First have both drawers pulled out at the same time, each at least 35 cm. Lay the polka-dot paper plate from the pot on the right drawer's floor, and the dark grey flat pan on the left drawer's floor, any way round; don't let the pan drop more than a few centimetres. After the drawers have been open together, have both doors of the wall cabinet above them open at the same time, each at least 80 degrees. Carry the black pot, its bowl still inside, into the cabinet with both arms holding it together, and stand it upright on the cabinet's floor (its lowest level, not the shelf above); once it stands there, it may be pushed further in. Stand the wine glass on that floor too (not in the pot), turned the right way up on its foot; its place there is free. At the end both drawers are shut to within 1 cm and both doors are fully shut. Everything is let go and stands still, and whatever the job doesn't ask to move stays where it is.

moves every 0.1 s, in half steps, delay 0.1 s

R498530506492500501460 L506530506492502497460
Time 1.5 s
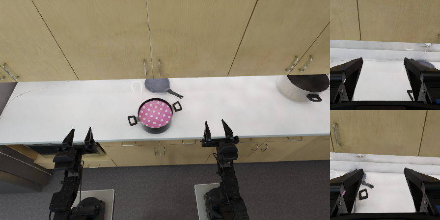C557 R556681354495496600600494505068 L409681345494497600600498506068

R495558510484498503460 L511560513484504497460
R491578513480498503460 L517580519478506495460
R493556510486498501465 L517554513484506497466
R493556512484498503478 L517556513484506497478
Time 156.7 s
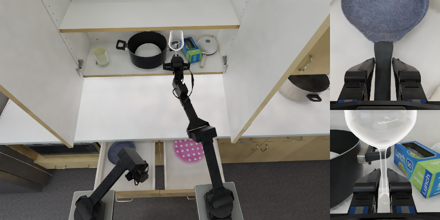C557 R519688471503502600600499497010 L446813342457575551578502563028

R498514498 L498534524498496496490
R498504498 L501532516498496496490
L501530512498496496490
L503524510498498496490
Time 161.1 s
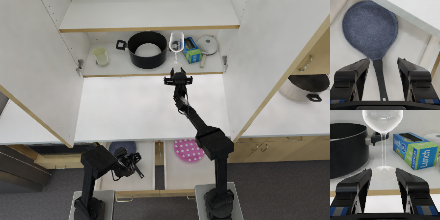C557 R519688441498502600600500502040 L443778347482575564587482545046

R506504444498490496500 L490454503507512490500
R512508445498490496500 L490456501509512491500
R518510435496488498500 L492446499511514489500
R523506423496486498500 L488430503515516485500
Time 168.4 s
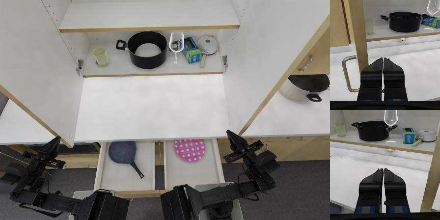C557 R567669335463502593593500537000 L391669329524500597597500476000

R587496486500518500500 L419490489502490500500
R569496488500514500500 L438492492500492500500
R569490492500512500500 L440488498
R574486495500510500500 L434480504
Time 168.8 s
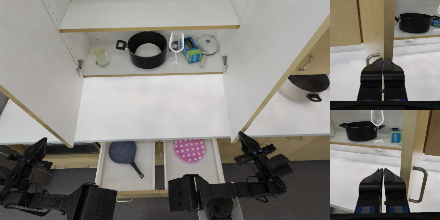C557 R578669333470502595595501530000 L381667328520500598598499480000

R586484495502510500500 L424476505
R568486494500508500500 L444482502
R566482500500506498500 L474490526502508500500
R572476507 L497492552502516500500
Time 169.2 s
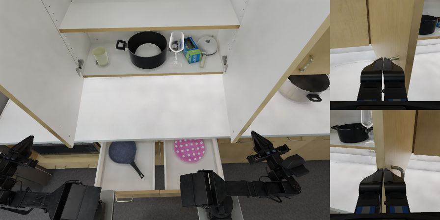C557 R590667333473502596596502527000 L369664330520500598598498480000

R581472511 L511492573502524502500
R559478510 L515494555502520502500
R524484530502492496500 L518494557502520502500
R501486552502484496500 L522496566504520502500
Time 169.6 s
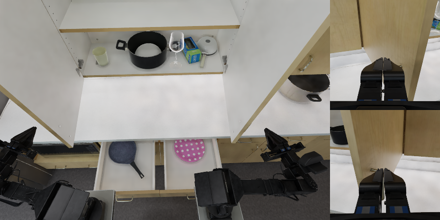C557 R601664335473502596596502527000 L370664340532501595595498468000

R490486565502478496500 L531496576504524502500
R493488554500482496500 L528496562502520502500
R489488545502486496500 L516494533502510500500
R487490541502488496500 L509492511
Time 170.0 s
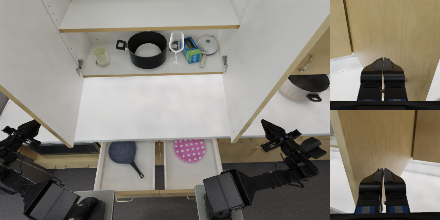C557 R599664345461502592592502539000 L374664351543501590590498457000

R485490539502488496500 L504494502
R486490533502490496500 L506494500
R490488525502492496500 L506494500
R493488520502494496500 L506494500
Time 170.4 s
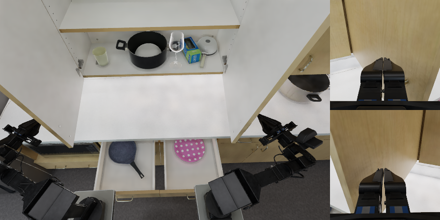C557 R597664351455502589589502545000 L374664351543500590590498457000

R493488518502496496500 L506494500
R493490516502496498500 L506496500
R493488516 L506496500
R493488516504496496500 L506498500
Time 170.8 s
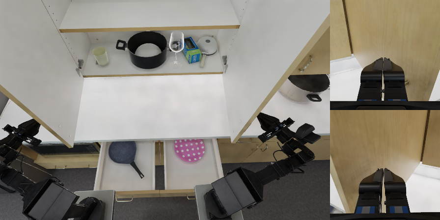C557 R595664354452502588588503548000 L374664351543500590590498457000

R495486512
R498488506
R500488502
R498488500
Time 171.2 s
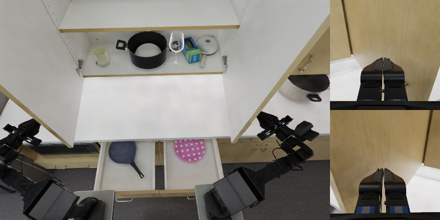C557 R595664356451502587587502549000 L374663351543500590590499457000

R500488500
R498488500
R498488500
R496492500
R496492500
R498496498
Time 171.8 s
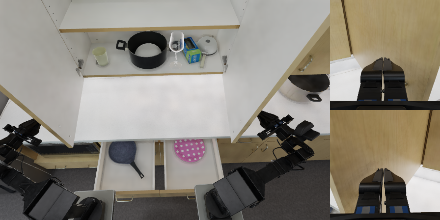C557 R595663356451501587587500549000 L375664351543500590590498457000

hold
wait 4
R486500501500498500500 L514500501500502502500
R470502502498496500500 L530500502500504502500
R460504503 L542498503500506502500
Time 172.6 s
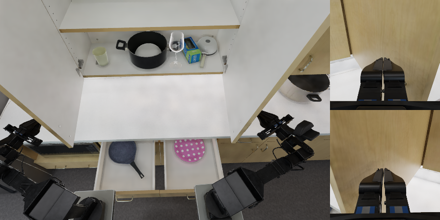C557 R593662356450502587587499550000 L377663351544500590590499456000

R454506503498494504500 L546500505
R456508503498492504500 L544502505500506500500
R456508503498492504500 L542500505500508498500
R451510507498488504500 L548500507500514498500
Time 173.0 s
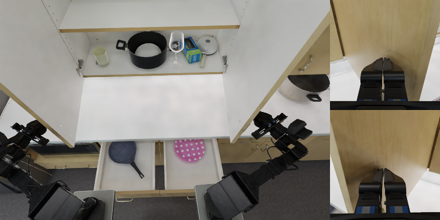C557 R585661356447502585585498553000 L385663352548500588588499452000

R449510507498486504500 L548500507500514500500
R451510507498486506500 L548500507500514500500
R452508505498486506500 L546500507500514498500
R453508507496486504500 L546500509500514498500
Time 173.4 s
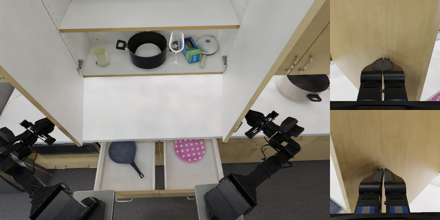C557 R578661357441502581581498559000 L392663353554500584584500446000

R453508509496486504500 L545500511500512498500
R453510509496488504500 L545500511500512500500
R451510511496488504500 L545500511500512500500
R453510511498488504500 L543500513500510500500
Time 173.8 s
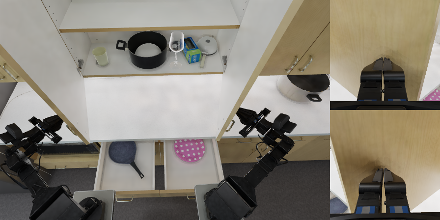C557 R570661358435502576576498565000 L400663355560500580580500440000

R455510513498490504500 L543500513498510498500
R455512513496490504500 L543500515498510498500
R455510513496490504500 L543500517500510498500
R455510515496490504500 L541500517500510498500
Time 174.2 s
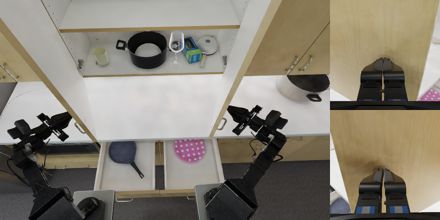C557 R562661361430502572572498570000 L409663357565500576576500435000

R455510515496490504500 L541502517498510498500
R455510517496490504500 L543502519498508498500
R455510517496490504500 L543500521500508500500
R455510519496490504500 L543500523500508500500
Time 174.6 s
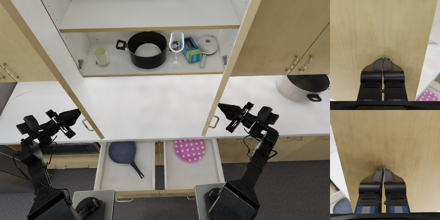C557 R554662363427502568568498573000 L416664360569500573573500431000

R454508523496492504500 L543500525500508500500
R454508525496492504500 L542498529500508498500
R454510527496494504500 L542498531500506498500
R454508531 L542498533
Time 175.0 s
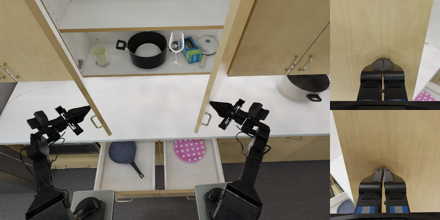C557 R546662367424502565565499576000 L424664364572500570570499428000

R454508535 L544496535500504500500
R452508537498496502500 L546498539
R450506537 L545496541
R449508539 L547496543
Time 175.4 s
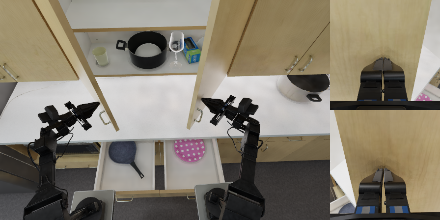C557 R539662371423501564564499577000 L431664369573500569569499427000

R449508543 L547496547
R447508547 L551496549
R447508551496498500500 L551496553500502500500
R445508553 L550496557
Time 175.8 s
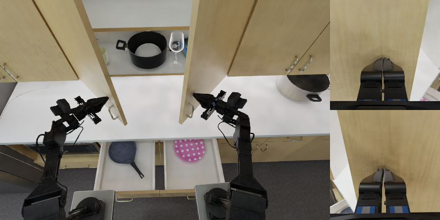C557 R530662378423501563563499577000 L440664376573500568568499427000

R446508555498498500500 L552498559
R444512561 L554500564502502500500
R444514565 L554502568
R461514546 L535502548
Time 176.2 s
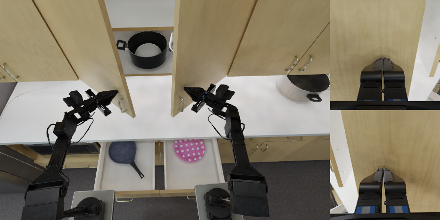C557 R521663388422502563563499578000 L449665387574501568568499426000

R461514546 L535500550
R460514558498504500500 L534500562502496500500
R467514552 L533498552
R463514554498504500500 L535500554502496500500
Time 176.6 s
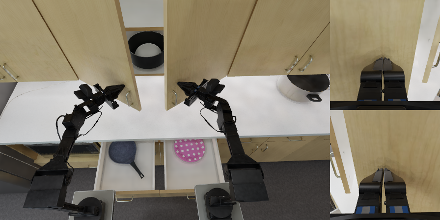C557 R514665398423502564564500577000 L456667396573501569569499427000

R462514564500506500500 L536500566502494500500
R466510556 L530498560502494500500
R466512560500506500500 L530500564502492500500
R466512568500506500500 L530498570504492500500
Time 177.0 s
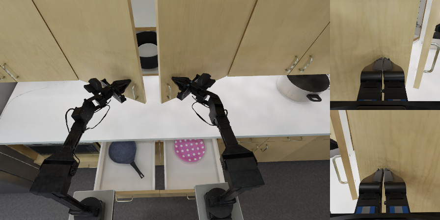C557 R509666407425502566566500575000 L460669406570501571571498430000

R470512560498506500500 L526496564504494500500
R472514562498506498500 L526498566504494500500
R472510568500506498500 L525500572502494500500
R479510551 L519496553
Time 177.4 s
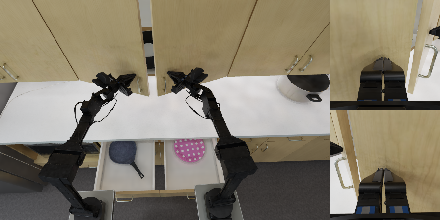C557 R504668420428502570570500572000 L465671419567502574574499433000

R479514551500506500500 L517502555502494500500
R480514561500506500500 L516498563504492498500
R482518567500506500500 L516504569502494498500
R482518563500506500500 L516502565504494498500
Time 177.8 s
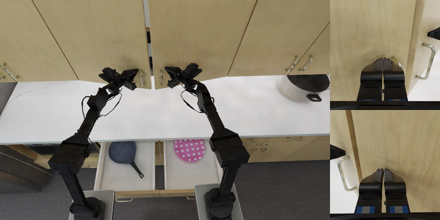C557 R501671430431502572572500569000 L467674428564502577577499436000

R484514555 L512500557504494500500
R487508547502504500500 L511494547
R490504531 L506488532
R492500524502504498500 L504486526
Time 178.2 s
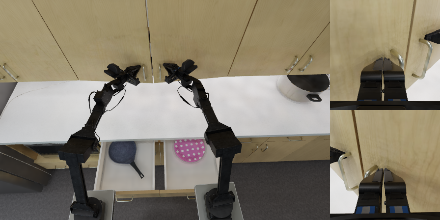C557 R500675439433502574574500567000 L468678437562502578578498438000

R493498520 L505484522506498500500
R493496516 L503482518
R493498514 L501482516
R495494514 L503482514
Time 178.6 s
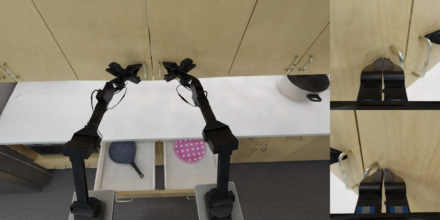C557 R499676442434502575575500566000 L469679441561502579579499439000

R495494514500502500500 L503482514504498500500
R497496514 L501480516
R497494514 L503478514
R495494510 L501478510
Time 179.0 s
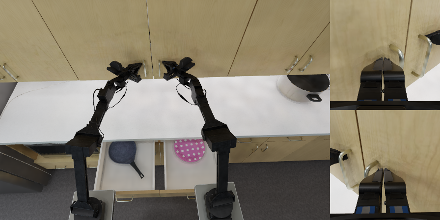C557 R499677445434503575575500566000 L469680444561502579579499439000

R498492504 L500476506
R498492502 L500474502
R500490502 L498476502
R504492502 L498474502
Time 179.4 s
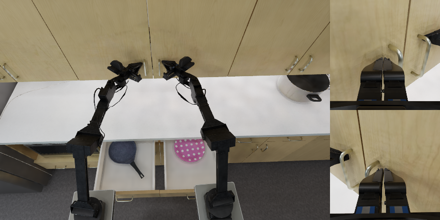C557 R498677445434503575575500566000 L470680444562502579579499438000

R502492502 L496476502
R502492502 L498476502
R502492502 L496478502
R502490502 L498476502
R504492502 L496476502
R504494502 L498478502
R504494502 L496478502
R502490500 L498478502
R502490502 L496476502
R504490502 L498478502
R502494502 L498476502
R502492502 L498478502
R517488477 L481474477
R533486452 L467468452
R548470431 L454454431504498498500
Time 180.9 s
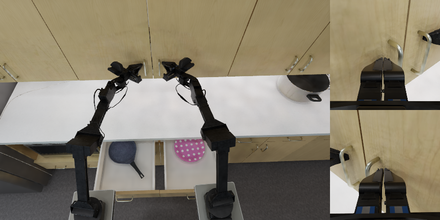C557 R499680443434505575575501566000 L469683442562504579579499438000

R544456443 L458436443508496497500
R542466441504504504500 L456450441506494494500
R537482430500504504500 L458468431502496494500
R535484418500504506500 L459472419501496492500
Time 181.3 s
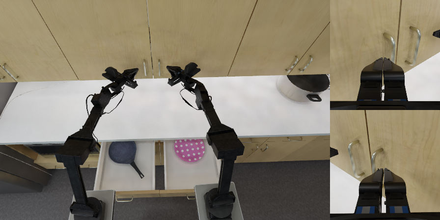C557 R506678431435504576576502565000 L463681429561503580580497440000

R530480442 L466470444502496494500
R520498445495506510500 L475486448497492490500
R516516439489510513500 L482504441493490486500
R512526431485512517500 L486514429489488481500
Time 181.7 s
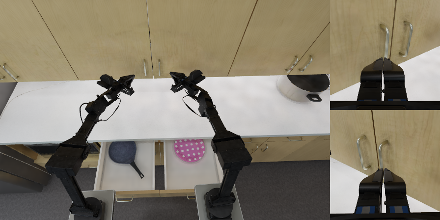C557 R510680423438503578578508562000 L459683421557504582582491443000

R506516444489508511500 L493506447491492485500
R498522444487508511500 L503508446491492487500
R498534438485508511500 L502516440491490489500
R499540428483510513500 L504526432489490487500
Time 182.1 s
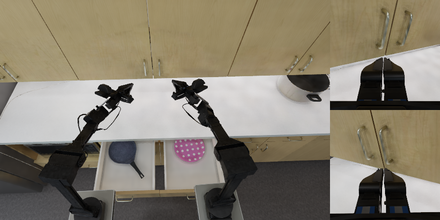C557 R511686414443506582581520555000 L458690411552507585584480450000

R498530444487508509500 L503514448493492490500
R498532444488508507500 L501518448491492489500
R498540438488508507500 L500526442489490491500
R498548430483510509500 L502534434487490491500
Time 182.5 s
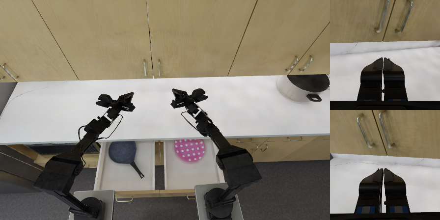C557 R512694403448511585583530547000 L458698400546512588586470459000

R496534444488506507500 L507522448490494493500
R498536444488506505500 L505522450490492493500
R498544438486508505500 L502530444488490495500
R498552432482508505500 L504538436486492495500
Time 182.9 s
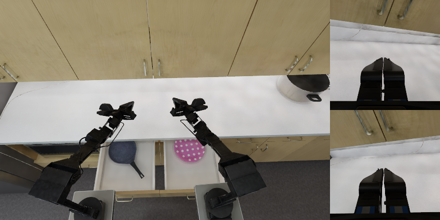C557 R512700396452515587584536540000 L458704392542517589587464466000

R495540446486506503500 L505526450490494495500
R498542444486504503500 L503530452490494495500
R500550438484506503500 L501536446486492497500
R498554430482506501500 L504544436484492499500
